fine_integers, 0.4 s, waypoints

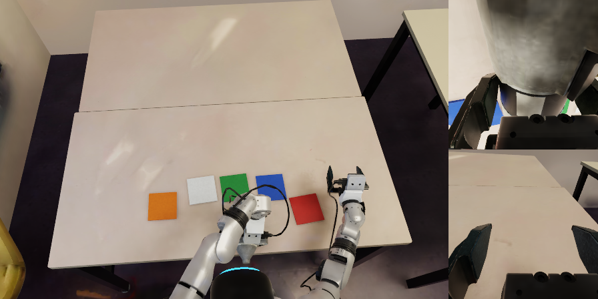R 429 -362 101, 99 -9 -11, -8 -100 3, 82. L 311 -42 38, 21 12 -97, 6 99 13, 68. Camera -18 41 1085, 48 -2 -88, -5 -100 0
42906,-36153,10132,22797,-657,20456,8180,31144,-4234,3814,1019,29282,1883,6811

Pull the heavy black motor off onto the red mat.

42908,-36160,10146,22793,-665,20461,8180,30796,-4755,3913,2228,29162,1876,5041
